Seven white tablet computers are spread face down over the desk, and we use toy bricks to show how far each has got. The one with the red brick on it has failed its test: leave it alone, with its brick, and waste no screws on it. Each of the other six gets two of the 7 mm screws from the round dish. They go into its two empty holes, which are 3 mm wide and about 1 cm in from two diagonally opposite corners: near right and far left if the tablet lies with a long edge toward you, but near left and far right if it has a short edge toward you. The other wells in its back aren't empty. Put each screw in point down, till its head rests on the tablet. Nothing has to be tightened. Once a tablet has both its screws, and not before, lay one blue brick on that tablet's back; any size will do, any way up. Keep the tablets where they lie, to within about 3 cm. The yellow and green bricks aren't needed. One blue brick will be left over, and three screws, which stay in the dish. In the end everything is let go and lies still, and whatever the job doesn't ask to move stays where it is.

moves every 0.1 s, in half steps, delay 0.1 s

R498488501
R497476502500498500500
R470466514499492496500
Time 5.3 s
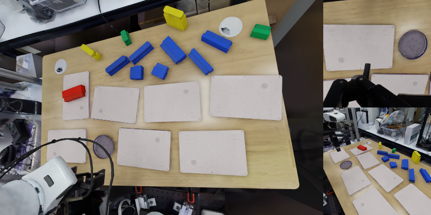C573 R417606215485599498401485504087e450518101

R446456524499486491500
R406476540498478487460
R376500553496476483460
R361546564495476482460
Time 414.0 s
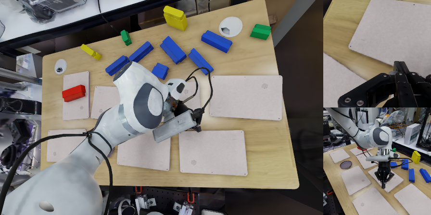C573 R508651249551573455416529454002e454525189

R669496542459480497498
R669498545459480497498
R665504547457480498498
R664508548457480498498
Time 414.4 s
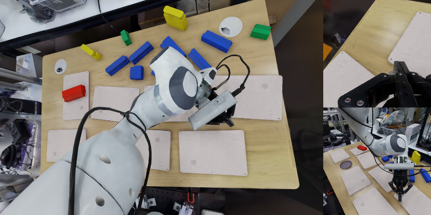C573 R535652255559562448423523440002e461537200

R649512544456484500498
R632516541457486501498
R600520537462488502498
R575520533468490503498
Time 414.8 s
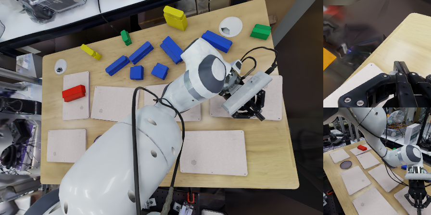C573 R554655259565550443429513431002e466550209

R544518525475494503498
R525512519481498504498
R511506512486500505498
R505500507492500506498
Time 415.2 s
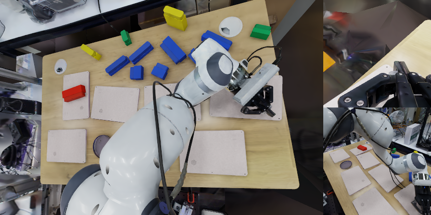C573 R560661262568543440432507427002e468562214

R502494503495502506498
R500490500495504506498
R497484500497504507498
R496484498497504507498
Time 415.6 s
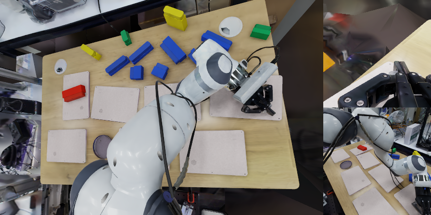C573 R561663263569542440432506427002e469565215

R495482496497504507498
R495482496497504507498
R495482496497504507498
R495486496499504508498
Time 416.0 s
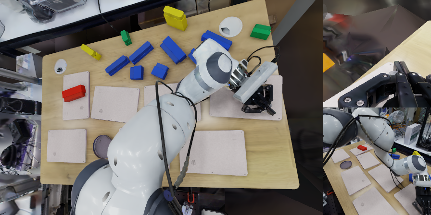C573 R561661263568541439432505427002e469565215

R492492496500504507498
R489498495502504506498
R489500495502502506498
R490498497
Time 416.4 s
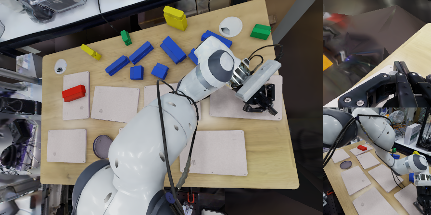C573 R561661263567542439431503427002e470565215

R492498496
R494498495
R495500493
R498500494
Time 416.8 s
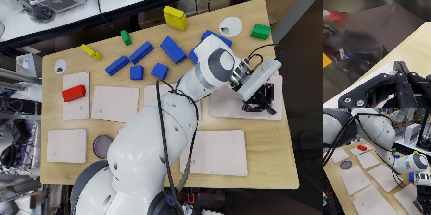C573 R560660263566543439431503428002e470564214

R499502496
hold
hold
hold
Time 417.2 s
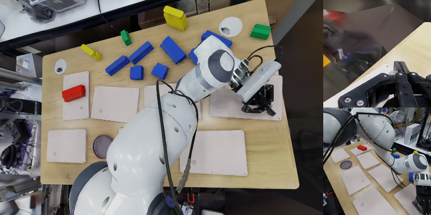C573 R560661262566543438431502428002e470564214

hold
hold
hold
hold
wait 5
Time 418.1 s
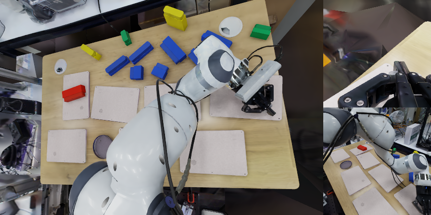C573 R560661262566543439431502428002e470564214

hold
R511500495
R522502489
R535504483
R544506476
R547508477
R545510478
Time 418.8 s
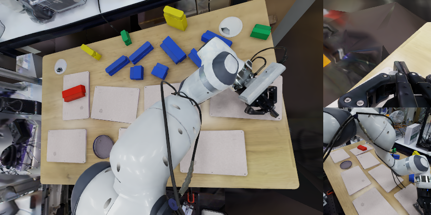C573 R564662260565544438431503428002e471564214

R537510483
R530512491
R524514495
R519516499
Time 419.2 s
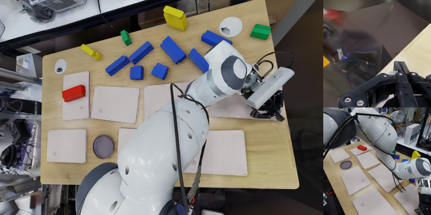C573 R568663257565545438430503429002e473564213

R517516500
R516518501
R517518503
R517516503
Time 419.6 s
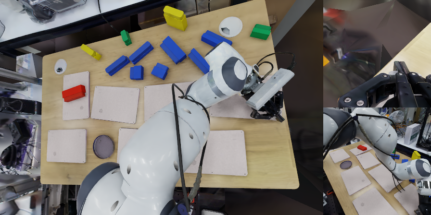C573 R567665257565545438430502428002e473564213

R517514503
R518512505
R518512505
R516512506
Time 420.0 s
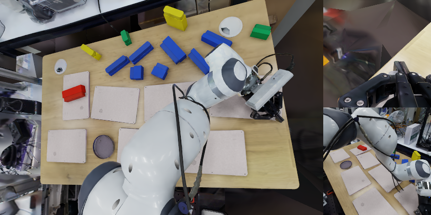C573 R568666256565544439431502428002e473565213

R512510506
R510506508
R509504509
R509502509
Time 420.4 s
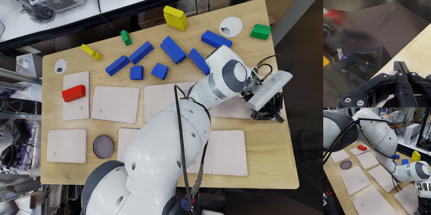C573 R569667256566544439431502428002e474566214

R509502509
R507504507
R505504504
R503502500
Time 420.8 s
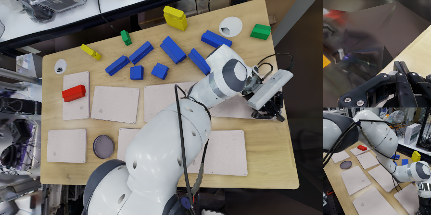C573 R570667257566543439431503427002e474567214

R502502499
hold
hold
hold
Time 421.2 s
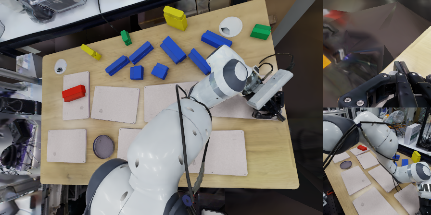C573 R570668257566543439431503427002e474568214

hold
R499500498
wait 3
R499502498
hold
R497504500
R498504501
R498504501
R498504501
R498506501
R498506501
R498506501
R498506501
R498506501
R498506501
R498506501
R498506501
R498506501
R498506501
R498506501
R498506501
R498506501
R498506501
R498506501
R498506501
R500498500
R502492499
R502488499
R500484497
R497478500
R492472503
R481466508
R469460515
R469460515
R463456514
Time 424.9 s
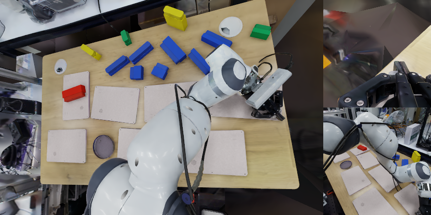C573 R568668259567543440432503427002e473569215

R466454507
R470454502
R476456497
R478458496
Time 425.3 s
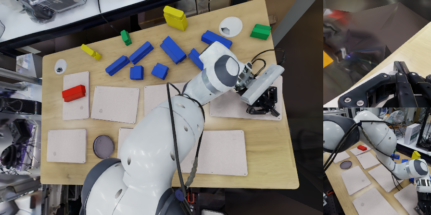C573 R565666262568543440433503426002e472568215

R478460496500506500498
R475460496501506502498
R475460496
R475460496
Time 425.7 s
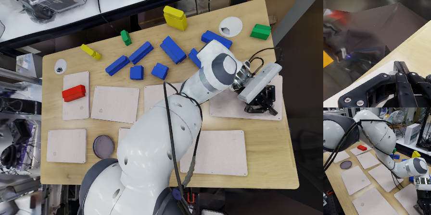C573 R563665263568543440433503426002e471568215

R477460495
R481462494
R484464492
R488466489
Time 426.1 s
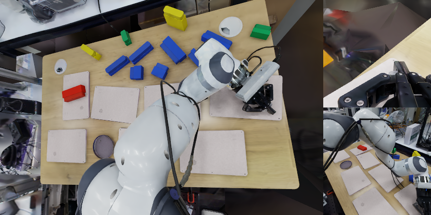C573 R562665264568543440433503426002e470567215

R489466488
R489466488
R490470490
R491478491
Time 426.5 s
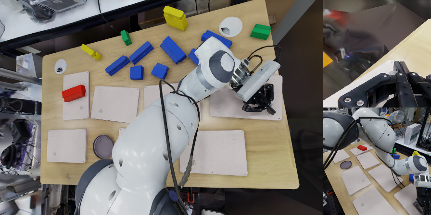C573 R561662263566543439431504428002e470566215

R493488490
R496498491
R498504494
R500504497
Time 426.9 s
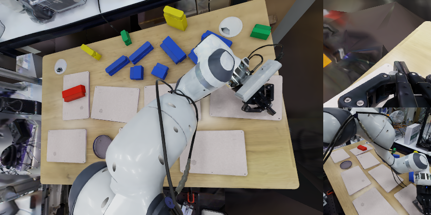C573 R560660262566544438431503428002e470564214

R504504502
R505502504
R506500505
R506500505
R506500505
R505500507
R505500507
R505502507
R503502505
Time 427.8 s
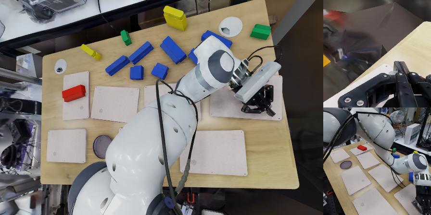C573 R560660262566544438431503428002e469563214

R502502503
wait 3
R512502496
R522504489
R533506484
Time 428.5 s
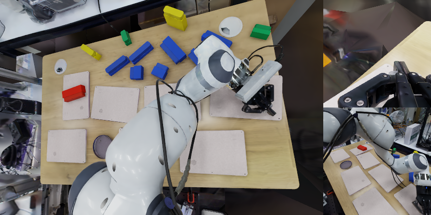C573 R561660262566544439431503428002e470563214

R541512478
R542518476
R539520475
R532522480
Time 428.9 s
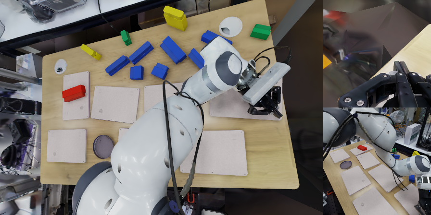C573 R566661259566544439431503428002e472564214

R523522484
R516522488
R511520492
R509518496
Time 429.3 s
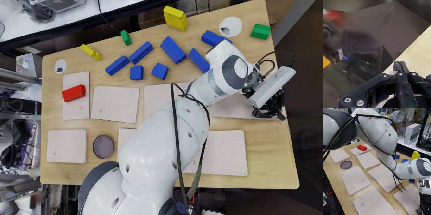C573 R568663258565544438430503428002e473565214

R509518496
R508516497
R509514499
R509512499
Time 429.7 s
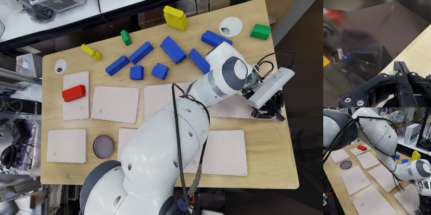C573 R568665257565544438431502428002e473566214

R509512499
R510510500
R510512500
R510510500
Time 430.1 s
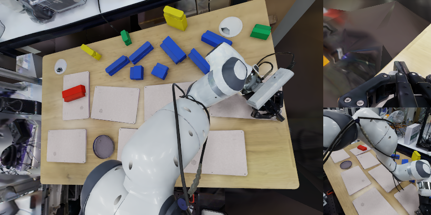C573 R568665257565544438431502428002e473566214

R510512500
R510510500
R510510500
R510510500
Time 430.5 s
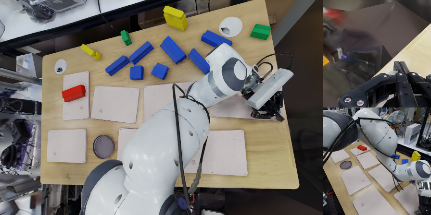C573 R568666257565544438431502428002e473567214

R511510502
R510510500
R506508501
R501506502
R498504504
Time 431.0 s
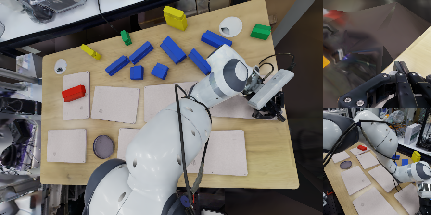C573 R570667257566543439431503428002e474568214

R497502502
hold
R499500498
R499500498
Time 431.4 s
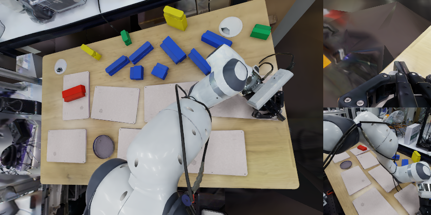C573 R570668258566544439431503428002e474568214

R499500498
R499500498
R499502498
hold
hold
R499502498
hold
R499504498
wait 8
R500498500499500498514
